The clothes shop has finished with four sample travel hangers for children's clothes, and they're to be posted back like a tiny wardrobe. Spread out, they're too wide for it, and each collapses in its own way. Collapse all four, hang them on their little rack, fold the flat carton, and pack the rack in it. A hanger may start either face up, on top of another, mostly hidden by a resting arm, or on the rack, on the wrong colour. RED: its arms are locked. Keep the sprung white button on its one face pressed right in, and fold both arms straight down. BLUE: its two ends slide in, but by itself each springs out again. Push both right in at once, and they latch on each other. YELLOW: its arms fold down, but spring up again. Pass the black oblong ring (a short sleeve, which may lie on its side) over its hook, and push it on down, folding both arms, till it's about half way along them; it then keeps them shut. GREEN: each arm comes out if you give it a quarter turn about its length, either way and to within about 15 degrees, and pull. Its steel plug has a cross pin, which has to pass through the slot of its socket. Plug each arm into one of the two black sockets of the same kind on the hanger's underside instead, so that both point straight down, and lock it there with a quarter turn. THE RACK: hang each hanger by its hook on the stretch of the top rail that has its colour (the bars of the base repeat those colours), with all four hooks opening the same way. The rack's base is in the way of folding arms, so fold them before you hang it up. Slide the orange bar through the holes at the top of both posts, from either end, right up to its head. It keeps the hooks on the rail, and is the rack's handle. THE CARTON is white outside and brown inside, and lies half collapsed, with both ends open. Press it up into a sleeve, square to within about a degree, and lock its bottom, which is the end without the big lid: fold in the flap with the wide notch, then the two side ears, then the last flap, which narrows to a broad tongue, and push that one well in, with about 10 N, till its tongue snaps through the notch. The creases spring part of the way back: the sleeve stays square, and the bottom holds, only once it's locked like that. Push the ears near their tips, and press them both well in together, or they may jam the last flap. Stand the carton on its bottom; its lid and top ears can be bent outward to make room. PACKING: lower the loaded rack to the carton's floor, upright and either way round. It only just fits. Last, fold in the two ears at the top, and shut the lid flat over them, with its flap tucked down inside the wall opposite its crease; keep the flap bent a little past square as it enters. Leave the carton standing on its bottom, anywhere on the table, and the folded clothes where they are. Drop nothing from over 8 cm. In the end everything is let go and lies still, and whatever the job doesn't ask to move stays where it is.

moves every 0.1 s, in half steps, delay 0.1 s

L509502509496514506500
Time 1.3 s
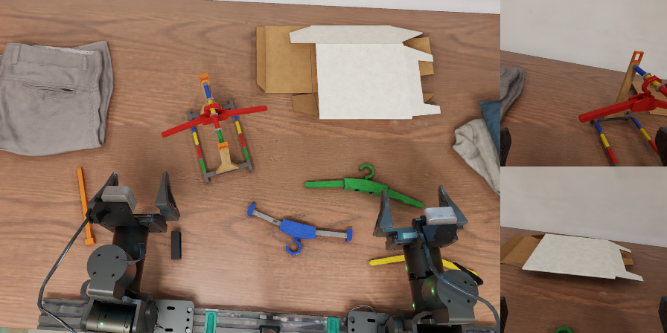C573 R566681297497508600600491504094 L447684304505512599598482498094

L515504517491526513500
L532506528485546519500
L552496530486566525500
L564478534488578527460
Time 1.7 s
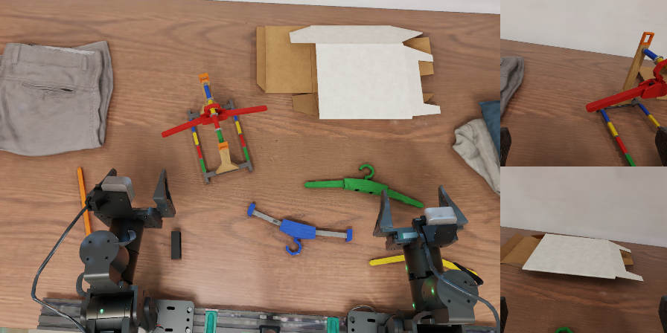C573 R566681297497508600600491504094 L445689307510523597599486493094

L570466533494586528460
L570462533498588528469
L565460536502588530487
L561462536502586530494
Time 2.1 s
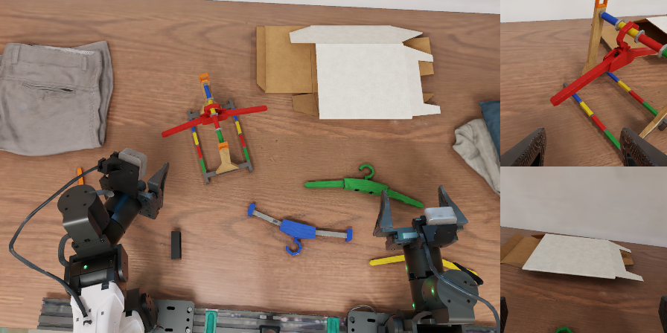C573 R566681297497508600600491504094 L453692313541541582591490459045

L553460538506584530500
L547460543510582529500
L545460547514582529500
L545464549516580527500
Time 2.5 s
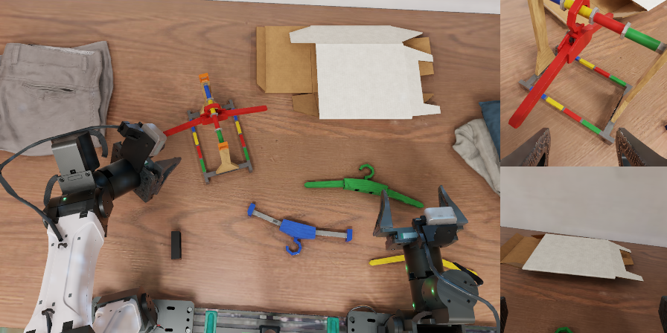C573 R566681297497508600600491504094 L459693317563558552570488429042

L542468551518578525500
L535472548517568521500
L529476544517560517500
L518480533519540513500
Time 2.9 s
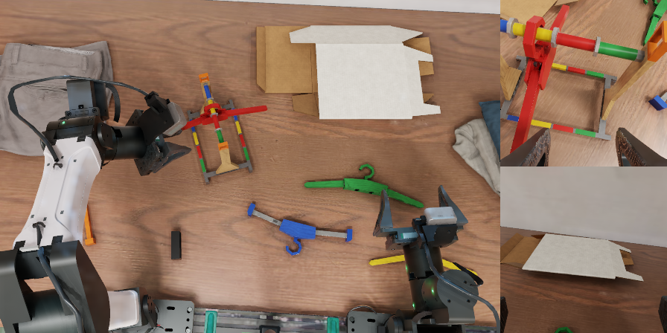C573 R566681297497508600600491504094 L465691322571567523541489409042

L508482528521524507500
L505484516516514503500
L505484514512508501500
L505486514508506499500
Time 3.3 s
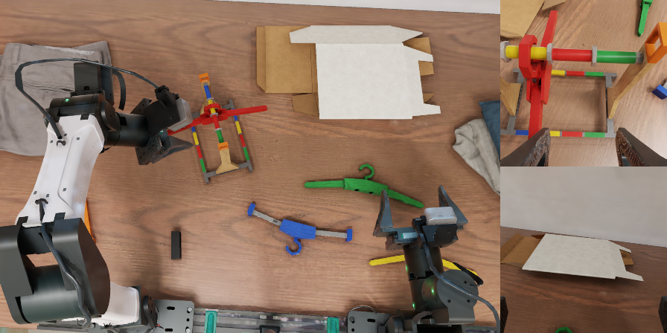C573 R566681297497508600600491504094 L466691325570569518530495405042

L505486512506504500500
L505488510504504498500
L504492504
L504496504
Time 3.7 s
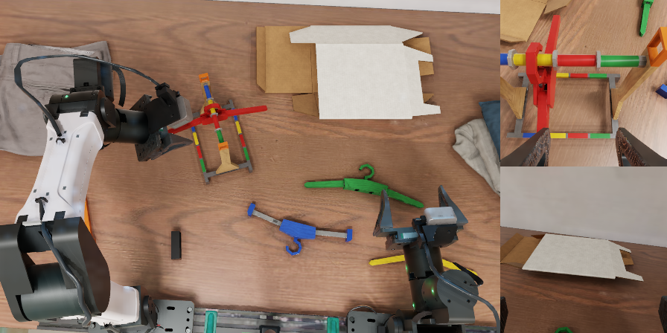C573 R566681297497508600600491504094 L466690326570569519528498404042

L504496500
L504496500
L502496500
L502496500
hold
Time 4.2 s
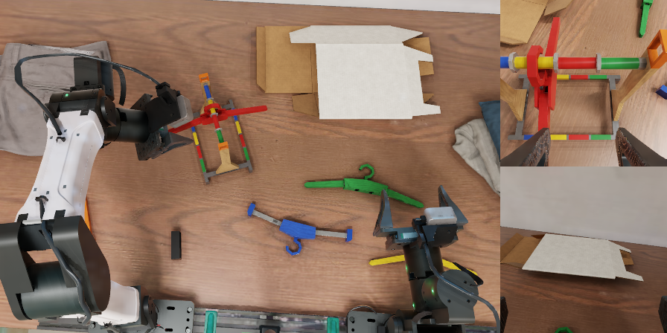C573 R566681297497508600600491504094 L467689326571568519527498404042

hold
hold
hold
L502506528
L504512556502500502500
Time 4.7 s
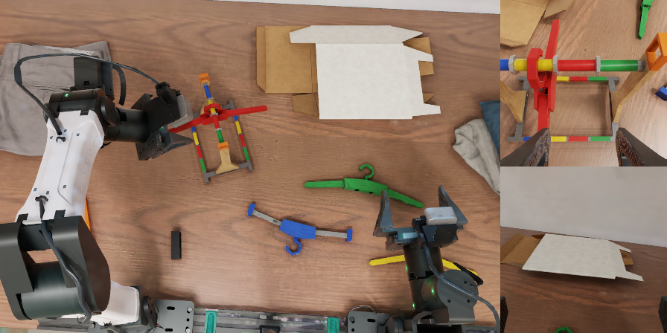C573 R566681297497508600600491504094 L467689327571568519527498404042

L510522561
L518526555
L527530536
L532534524
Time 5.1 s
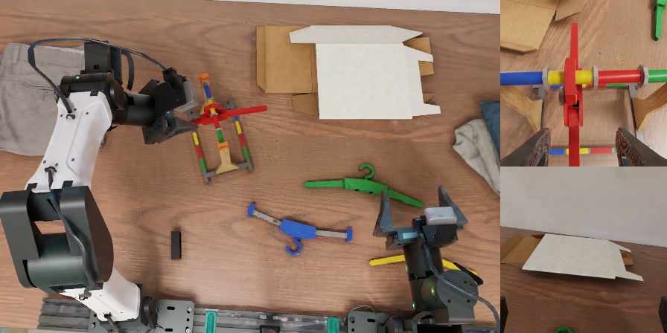C573 R566681297497508600600491504094 L469692335572567518525499403042

L521528511496494502500
L516536501490492503500
L514542497488492503500
L516548493488492503500
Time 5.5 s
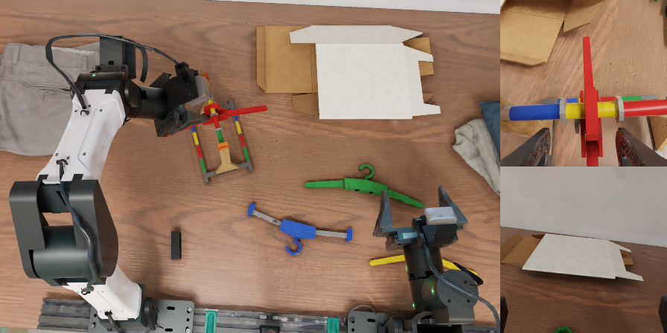C573 R566681297497508600600491504094 L474693339572566520524503403042

L513548491488494505500
L507538489488494505500
L505534492490494505500
L507534491490494503500
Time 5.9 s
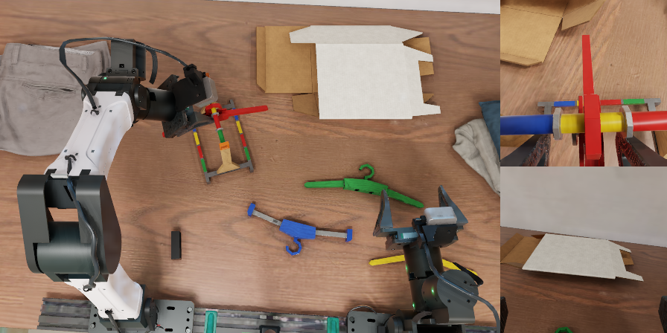C573 R566681297497508600600491504094 L476697340572567520525502403042

L509536491490496503500
L511538491490496503500
L509536491492496503500
L505532490490496503500
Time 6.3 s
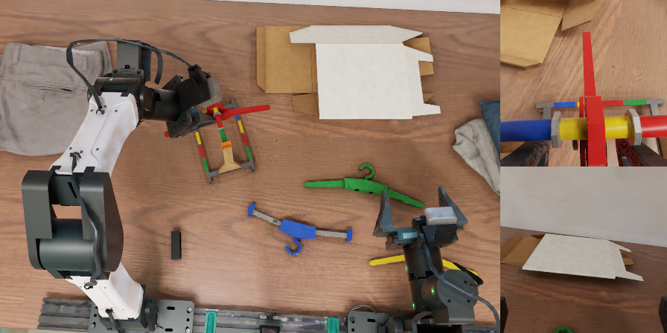C573 R566681297497508600600491504094 L478699341572566520525502403042

L499528488490494505500
L497526490492494505500
L497524490492496505500
L497524488492496505500
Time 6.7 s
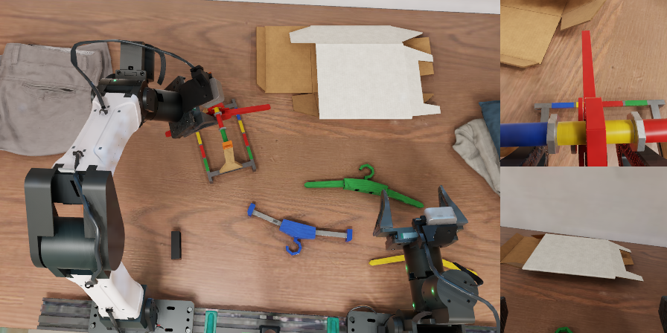C573 R566681297497508600600491504094 L479699341572567520526501403042

L497522490492496505500
L495520490494496502500
L494514496
L496508498
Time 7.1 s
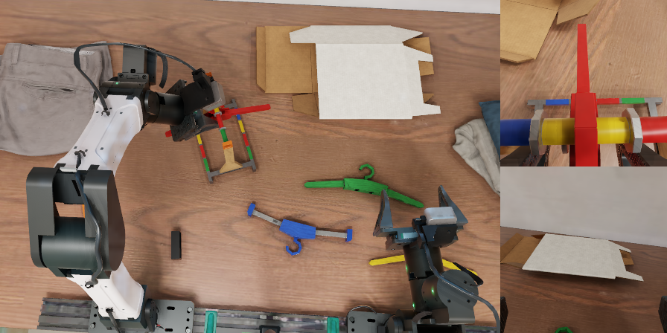C573 R566681297497508600600491504094 L479702339571568519526499404042

hold
hold
hold
L498500500500500500460
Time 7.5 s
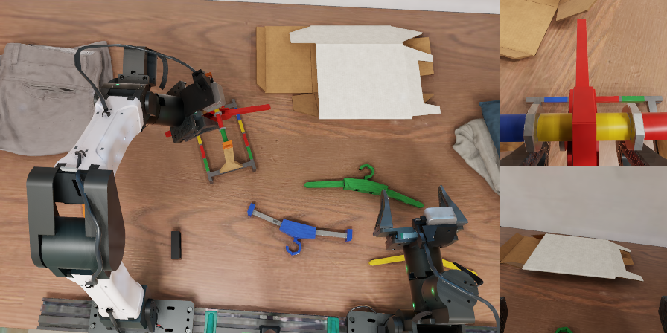C573 R566681297497508600600491504094 L479702339571568519527498404042

L498500500500500500460
L500500500500500500482
L500500500500500500485
L500500500500500500485
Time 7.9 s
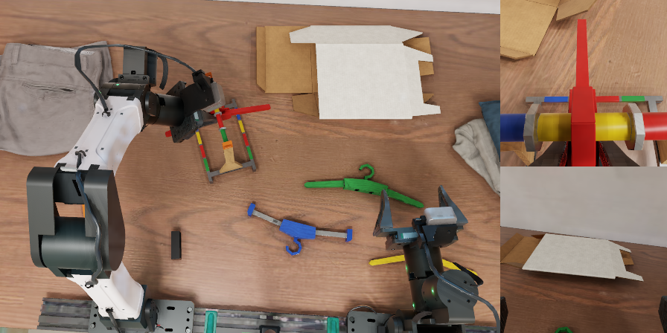C573 R566681297497508600600491504094 L479702339571568519527498404016

L500500500500500500485
L500492500
L500486500
L500484500
L498482500
L492476501
L488472499
L484468501
L478464504508500501490
L470460506510500501490
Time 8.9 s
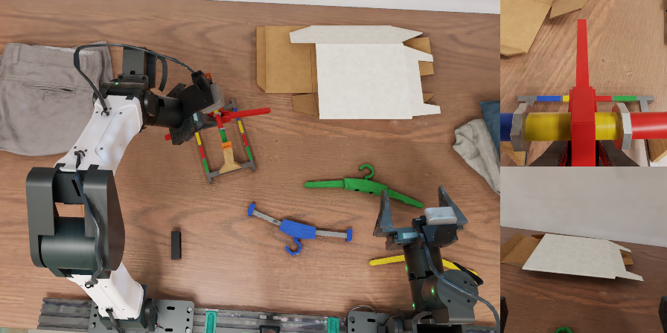C573 R566681297497508600600491504094 L479702337571568516527494404016

L466456504512500501490
L450454501514502501490
L436450498516502501490
L414444496518502503490
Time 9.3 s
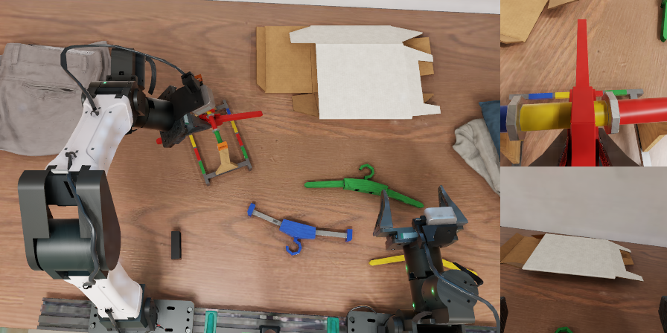C573 R566681297497508600600491504094 L473701335571569514528490405016

L399438493522504502490
L389426492526506502490
L387420492530510502490
R480498499479498515500 L409426460522506500490
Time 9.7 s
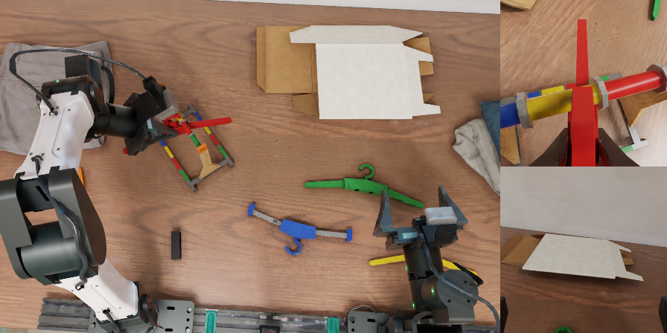C573 R566681297497508600600491504094 L456698330571570513531485406016

R458498499460496529500 L433440428512502501490
R446482500449498542500 L468452390496492500490
R452464501451506547500 L489462364484486501490
R456466505449510552460 L510468359468478502490
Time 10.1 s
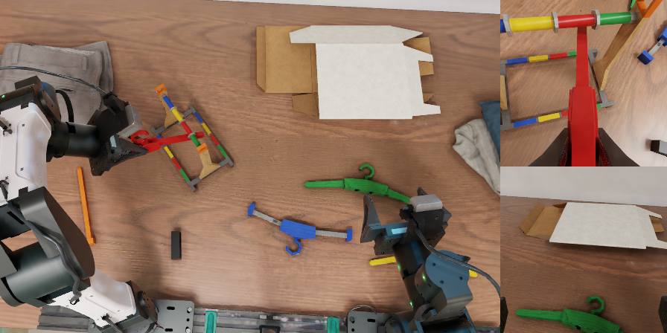C573 R557684296488534593599504511094 L446691315572569512535479409016

R450468505448510554460 L521474366456472501490
R442470506446506556460 L537474391446466500490
R432468505446502558460 L546474417440460500490
R424470501446500560460 L559472452436456500490
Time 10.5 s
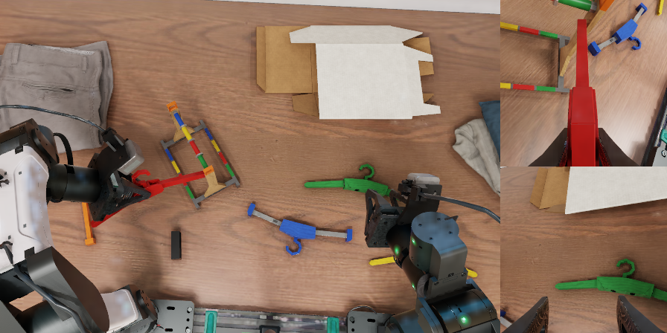C573 R551683296482561578596527500033 L450687295571570505547458422016

R420470500444498560476 L572470467430456497490
R418470500444496560495 L581468486425452495490
R416468500442496560500 L588462500423448495490
R416468498442496560500 L593454512425446495490
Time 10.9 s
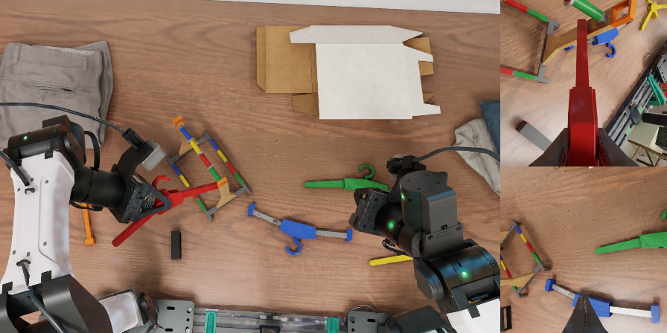C573 R541682295465577553587548487000 L461685290570571493559436451016

R416468498440496560500 L592446524427444493490
R416464498442496560500 L590446522427442491490
R418464498440496560500 L591448514425442491490
R423464495444496558500 L584446496429446489490
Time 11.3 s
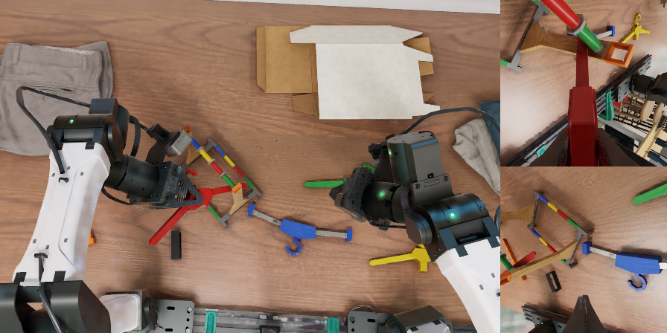C573 R529681295445580525573560467000 L475682290572568483567427492016

R430464497448496554500 L577444481433448489490
R436464496453496549500 L564446468441454488490
R442464498459496545500 L555448452449460487490
R460466499472498534500 L537456459463472487490
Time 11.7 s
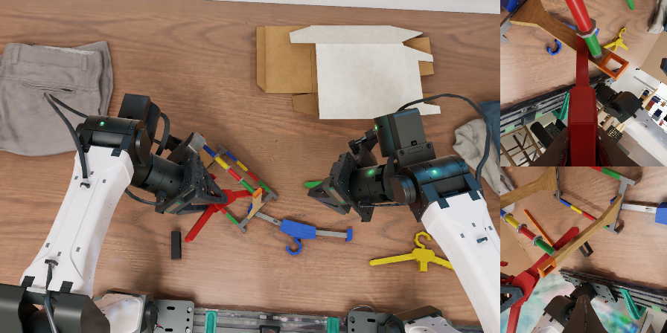C573 R520680294428570503559563450000 L485678288575563480566431530016

R474468500486498523500 L524464476477482488490
R484472503495500514500 L515472489489490489490
R490478505499500510500 L511474491497496488490
R492482505499500508500 L511476491499498490490
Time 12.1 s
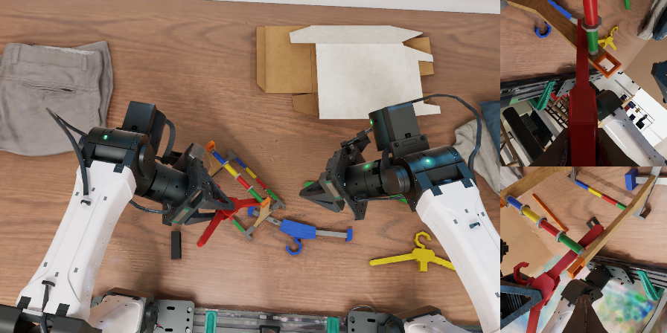C573 R517679293423563497554563444000 L488676285578559480561435545016

R492482505501498508500 L509476491501500490490
R494486504500500506500 L509478491503500490490
R496492504 L508484495503500492490
L504490498
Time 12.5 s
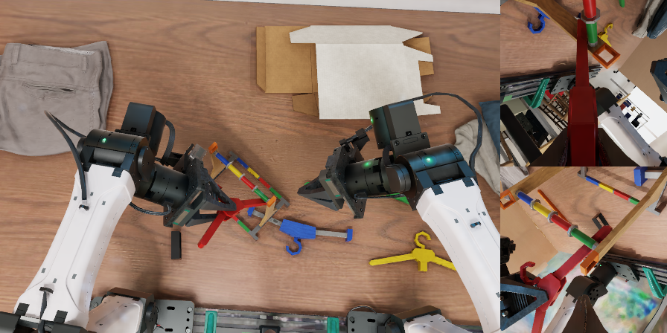C573 R516677293421561497552565444000 L488674284580557481559433546016

hold
hold
hold
hold
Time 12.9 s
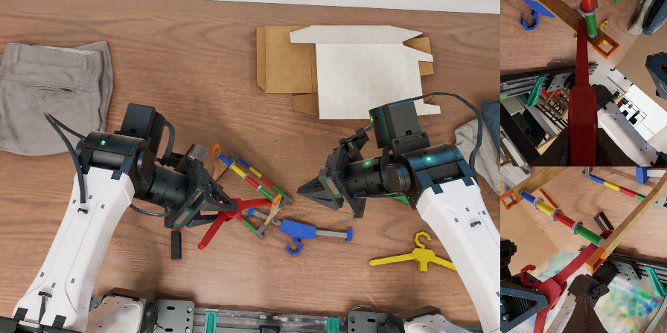C573 R516676294420560497551565444000 L489673284581555481557432546016

L490492495504500502490
L479484487506500504490
L472474478515498507490
L468466476527494510490
L468462472535492516490
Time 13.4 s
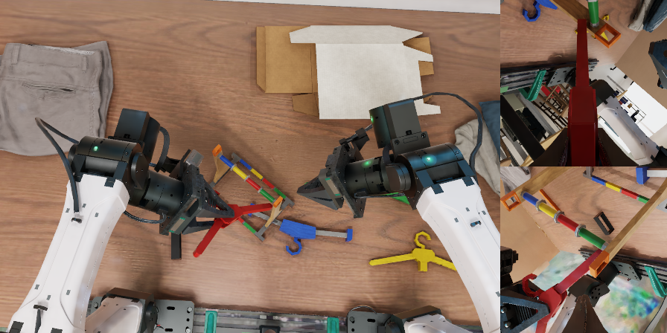C573 R516676294420560497551565444000 L487670280581555482557431545016

L464464468537488519490
R491470517511498513500 L470458472536486524490
R482440531522498529500 L476450476534482526490
R473416538529496540500 L485444493534480528490
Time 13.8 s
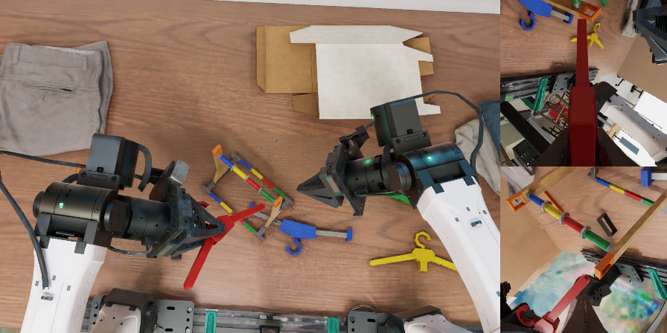C573 R515674296419558500549569446000 L484662273580560497558425531016

R470406530527496544500 L490444505532476528490
R471406522523494545500 L491464547534472530490
R475408516519494543500 L487484577534466530490
R484438497508494530500 L485498597536464530490
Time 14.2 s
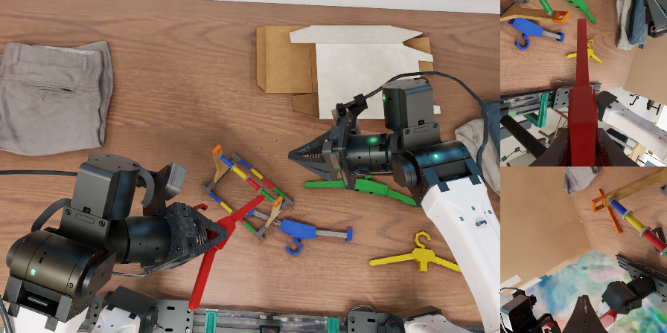C573 R510661306408538510532588464000 L486652272575565514563424516016

R493470480495496516500 L483502605536464530490
R498494474490496507500 L484504609538466529490
R500502478492498503500 L484506611540466529490
R501504480 L480510582528472526490
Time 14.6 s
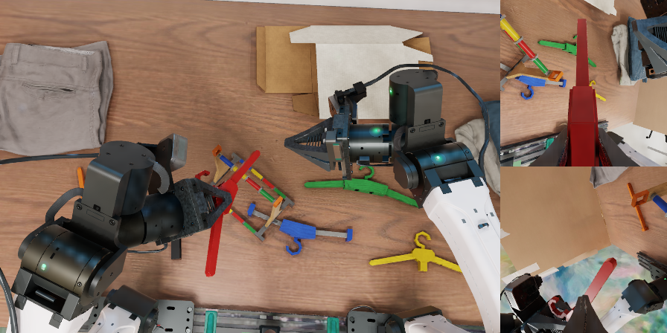C573 R509655307405529509524591467000 L487650286568565535567426507016

R501504480 L476518552511476521490
R501504484 L476518534505482518490
R501504490 L480512525505486512490
R500504494 L484512523503486512490
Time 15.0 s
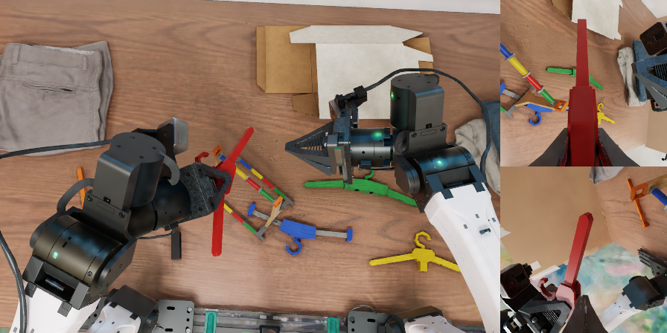C573 R509655306404528509524591465000 L487651292562566543571430506016

R500502498 L483512521503488510490
L485510519503488510490
L489506515502492506490
L493504511502494504490
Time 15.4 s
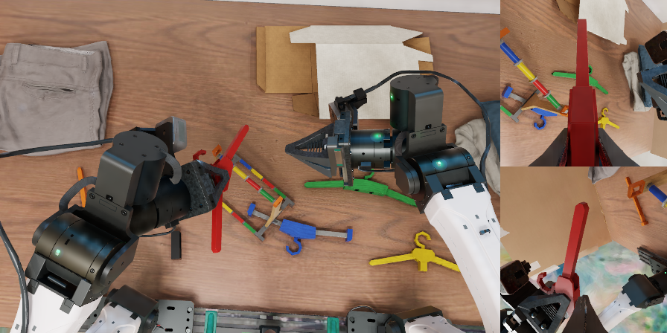C573 R509655305405529508524590464000 L486652293558568545573432508016

L496502506
hold
hold
hold
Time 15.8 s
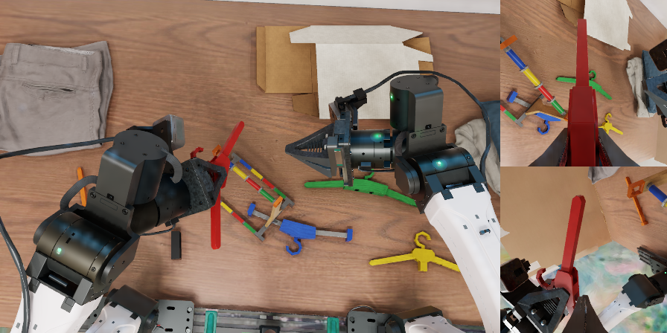C573 R509655305405529508524590464000 L485652294556568547574433509016

hold
R475496516502498502500
R450494534
R448498538498498502500
R441506548490502501500
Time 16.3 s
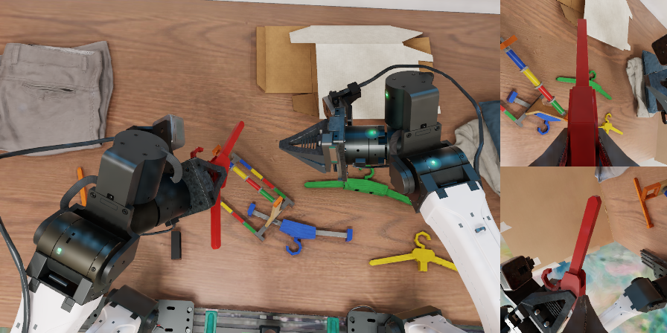C573 R505653307404526507523592469000 L485652294556568547574433509016

R434502557492504501500
R441498552492504501500
R440500554490504501500
R434498559492504501500
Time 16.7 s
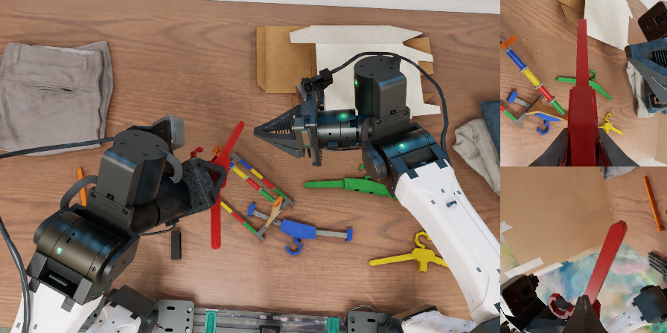C573 R496653312403524504522592469000 L485652294556568547574433509016

R439500552494504500500
R450514538494506498500
R458524527496508498500
R453534519496508498500
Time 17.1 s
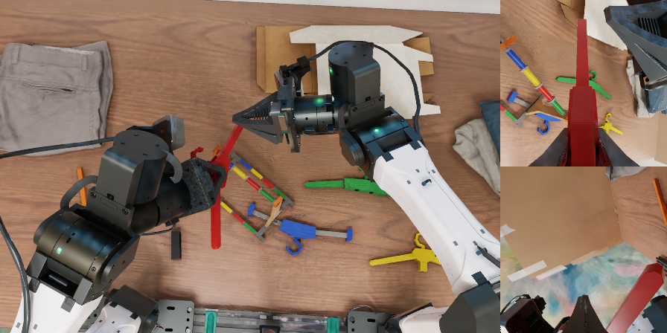C573 R488653317403523503521593469000 L485652294556568547574433509016

R451546515494508496500
R465550514490508495500
R481548515485508493500
R505554510490508495500
